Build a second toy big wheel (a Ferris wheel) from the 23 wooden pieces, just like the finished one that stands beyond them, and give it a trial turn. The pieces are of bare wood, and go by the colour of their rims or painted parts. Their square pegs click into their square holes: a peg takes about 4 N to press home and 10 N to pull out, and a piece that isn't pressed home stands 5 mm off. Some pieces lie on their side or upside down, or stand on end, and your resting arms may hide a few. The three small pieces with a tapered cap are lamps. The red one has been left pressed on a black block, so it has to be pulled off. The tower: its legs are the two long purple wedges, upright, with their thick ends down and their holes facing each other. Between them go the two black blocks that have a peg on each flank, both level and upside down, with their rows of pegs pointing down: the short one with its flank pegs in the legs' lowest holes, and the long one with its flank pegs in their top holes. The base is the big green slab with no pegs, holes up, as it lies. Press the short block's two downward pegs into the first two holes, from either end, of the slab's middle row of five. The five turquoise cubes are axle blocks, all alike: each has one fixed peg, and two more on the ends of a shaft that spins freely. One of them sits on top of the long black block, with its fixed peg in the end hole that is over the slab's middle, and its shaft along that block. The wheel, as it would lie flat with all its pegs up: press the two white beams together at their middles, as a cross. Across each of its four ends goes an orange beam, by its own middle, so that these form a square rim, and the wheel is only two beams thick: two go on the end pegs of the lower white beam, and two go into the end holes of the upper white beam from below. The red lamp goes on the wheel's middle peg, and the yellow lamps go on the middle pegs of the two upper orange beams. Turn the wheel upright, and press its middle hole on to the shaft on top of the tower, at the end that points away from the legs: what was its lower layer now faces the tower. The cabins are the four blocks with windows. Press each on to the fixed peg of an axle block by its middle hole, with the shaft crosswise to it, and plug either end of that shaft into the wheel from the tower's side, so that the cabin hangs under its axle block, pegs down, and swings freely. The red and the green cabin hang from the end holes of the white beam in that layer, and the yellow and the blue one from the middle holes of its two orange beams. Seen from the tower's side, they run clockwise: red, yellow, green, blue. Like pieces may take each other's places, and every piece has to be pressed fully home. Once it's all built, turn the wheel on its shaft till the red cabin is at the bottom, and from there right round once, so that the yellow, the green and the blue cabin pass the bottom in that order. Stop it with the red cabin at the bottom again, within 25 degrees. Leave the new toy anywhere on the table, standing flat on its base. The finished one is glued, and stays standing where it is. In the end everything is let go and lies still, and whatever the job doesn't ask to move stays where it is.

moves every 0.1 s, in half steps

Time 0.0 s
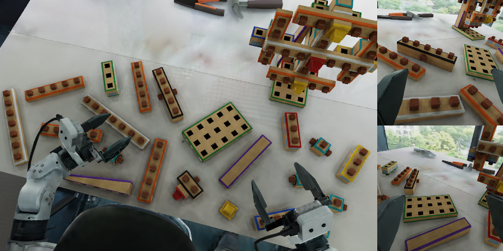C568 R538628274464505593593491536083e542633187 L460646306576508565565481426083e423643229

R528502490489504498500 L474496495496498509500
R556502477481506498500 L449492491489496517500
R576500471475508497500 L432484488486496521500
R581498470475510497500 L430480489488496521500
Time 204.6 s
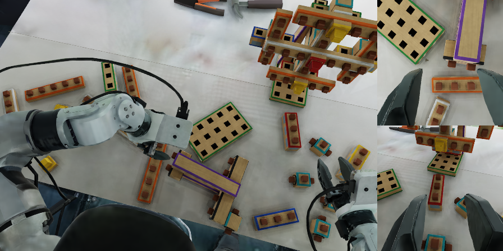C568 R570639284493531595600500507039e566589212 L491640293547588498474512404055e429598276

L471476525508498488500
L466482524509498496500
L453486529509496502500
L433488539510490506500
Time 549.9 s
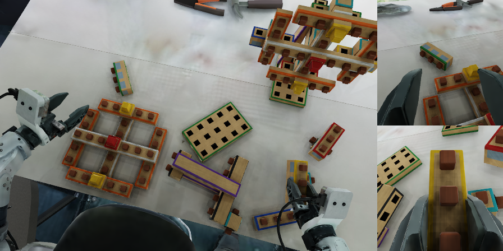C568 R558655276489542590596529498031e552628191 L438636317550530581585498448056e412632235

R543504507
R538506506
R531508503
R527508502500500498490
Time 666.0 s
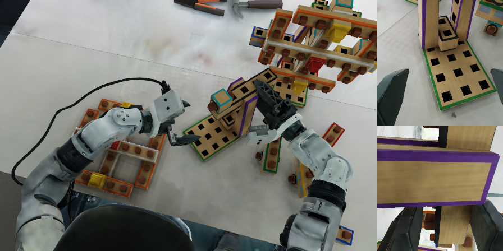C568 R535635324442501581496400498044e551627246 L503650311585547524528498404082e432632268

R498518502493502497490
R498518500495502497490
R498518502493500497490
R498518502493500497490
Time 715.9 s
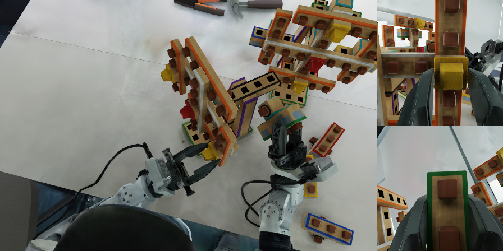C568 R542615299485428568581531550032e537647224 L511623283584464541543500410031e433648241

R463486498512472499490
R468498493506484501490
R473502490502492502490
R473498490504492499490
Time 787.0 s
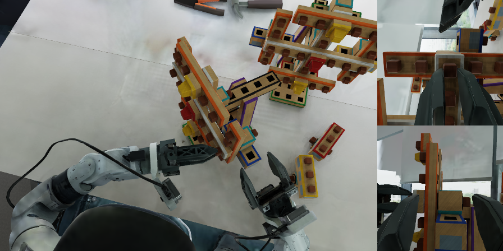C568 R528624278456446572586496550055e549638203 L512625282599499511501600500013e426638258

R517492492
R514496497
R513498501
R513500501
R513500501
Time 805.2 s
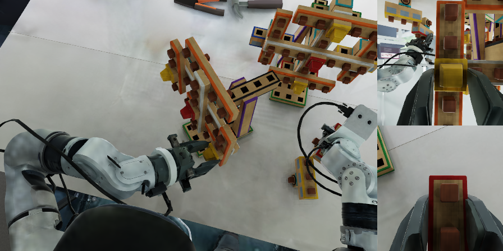C568 R584653303542571557578503438031e564617232 L511627283578549537457500590031e433613278

R459396493548480495490e513514430
R462394494550480495490e504518436
R469388490549480491490
R473384488549482489490
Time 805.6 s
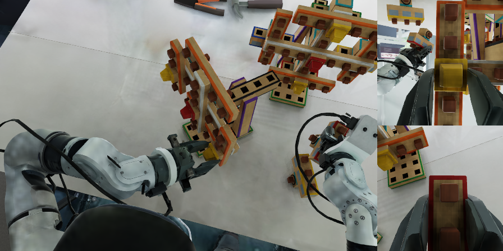C568 R577640300534554577585517451031e565619220 L511627283578549537457500590031e433613278

R472386486549482489490
R472390484549482491490
R473390481549482489490
R473396479549482489490e485522460
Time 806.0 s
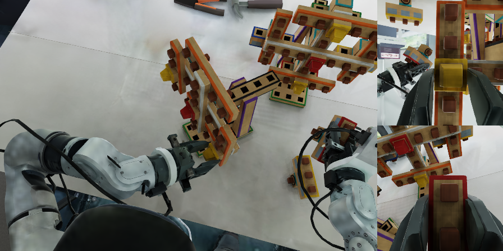C568 R571625297525531592591525467031e564620210 L511627283578549537457500590031e433613278

R472402477547482490490e482528467
R474418475544484488490
R474434473542484487490
R473450471543484489490
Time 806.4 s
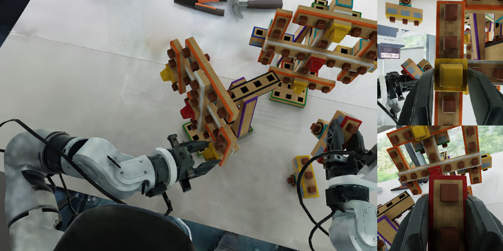C568 R565613293514505599595529485031e560627205 L511627283578549537457500590031e433613278

R471458472543484489490
R471476472543484489490
R469486472543484489490
R467502470541482489490
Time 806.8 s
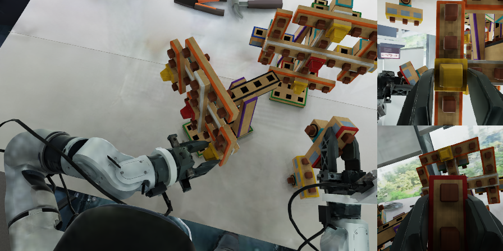C568 R560609288504478598596528502031e551635201 L511627283578549537457500590031e433613278

R465510471538482487490
R465518471538482487490
R463520471538482487490
R463522471537482490490
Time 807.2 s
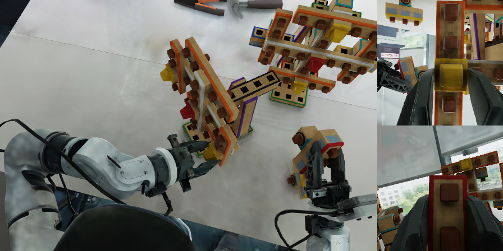C568 R554612284492455589596520519031e541643201 L511627283578549537457500590031e433613278

R461520472537480490490
R461520472539480491490
R462522469539480491490
R462524469537482492490
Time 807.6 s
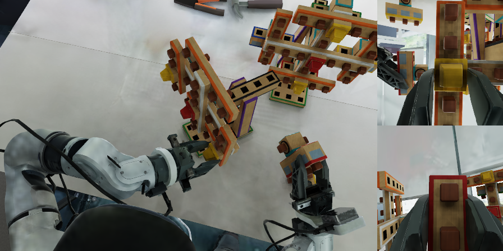C568 R548615279479435573594509534031e534647206 L511627283578549537457500590031e433613278

R465522471533484493490
R476516477524488497490
R480510482512492497490
R478506484506496499490
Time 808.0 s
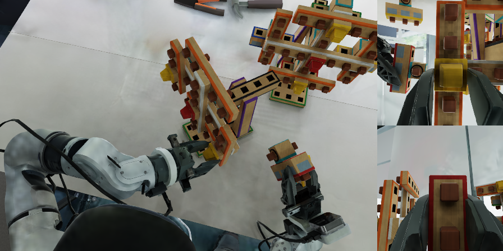C568 R544617276473427563591501541031e532649209 L511627283578549537457500590031e433613278

R477504487504496501490
R477502487
R477502489504496499490
R477502489
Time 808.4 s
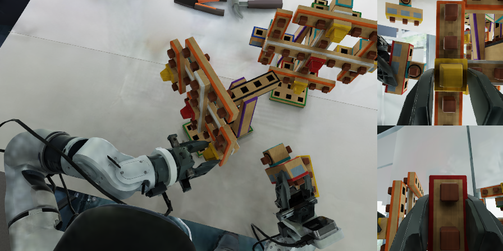C568 R541618274473425560591500542031e529649209 L511627283578549537457500590031e433613278

R477502489
R482502492502496500490
R487500495
R491500496
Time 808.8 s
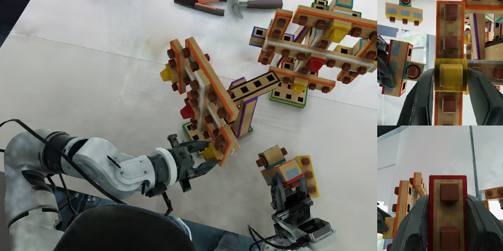C568 R539618273471425559591499542031e528649208 L511627283578549537457500590031e433613278

R493502497
R495502497
hold
hold
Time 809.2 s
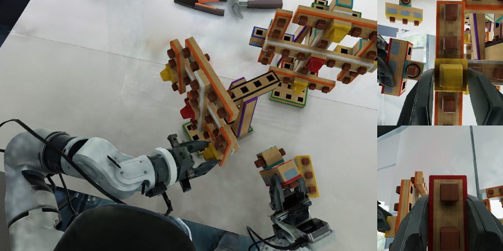C568 R539618273471425559590499543031e528649208 L511627283578549537457500590031e433613278

hold
hold
hold
R498494502503504485490
R497490505506506470490
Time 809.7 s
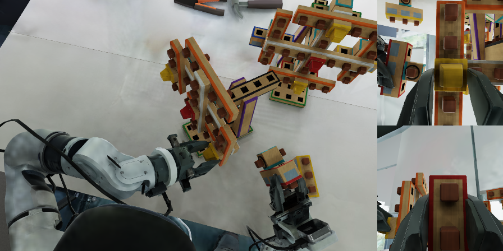C568 R538617273469425558590495543031e529649208 L511627283578549537457500590031e433613278

R493488508507508457490
R494492510506510454490
R496492509506510454490
R496492509506510454490
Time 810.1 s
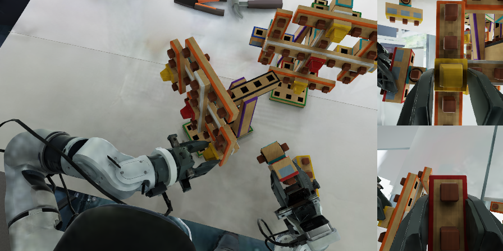C568 R537615274451433556587469538031e534648212 L511627283578549537457500590031e433613278

R496490509506510454490
R496490509506510454490
R498490509507510456490
R500490508507512456490
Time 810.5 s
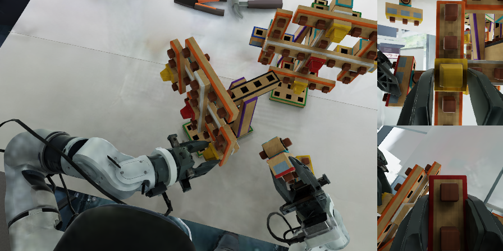C568 R536613275437446555576444533031e540646214 L511627283578549537457500590031e433613278

R500490508508512455490
R498488509508512453490e542476505
R498486509508510453490e544474505
R498486509508510455490
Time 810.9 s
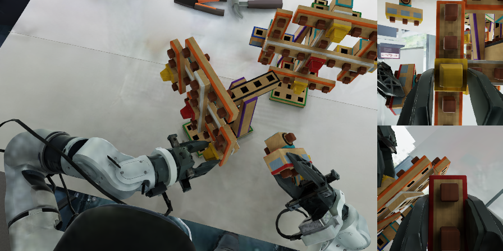C568 R536612276427461557561426527031e547643215 L511627283578549537457500590031e433613278

R498484509511510457490
R502484508511512457490
R502484508510512455490
R502484508510510455490
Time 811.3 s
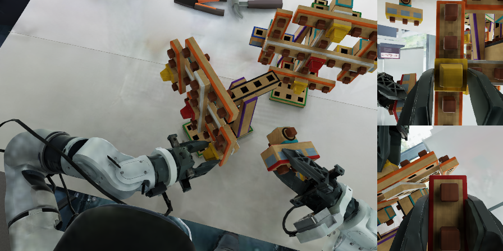C568 R534609278421481558537409520031e552639217 L511627283578549537457500590031e433613278

R502488510510510455490
R504492509510508455490
R504500509510506455490e530466506
R504504507512506454490e530464504
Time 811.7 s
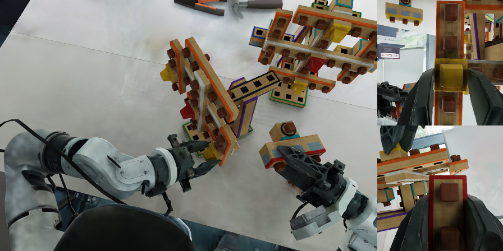C568 R534609279420498559513402515031e556634219 L511627283578549537457500590031e433613278

R504512509511504457490
R505512511511502459490
R507518511511500457490
R507524511510498455490
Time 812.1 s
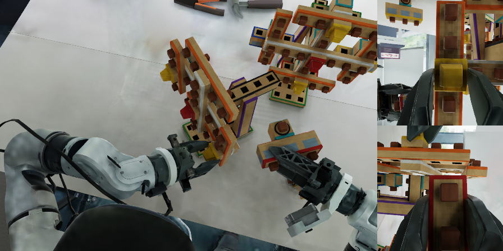C568 R533612280421517559486401509031e560630221 L511627283578549537457500590031e433613278

R506526509510498455490e520468506
R507526511508498455490e519466504
R507524511509498457490
R505522511511498459490
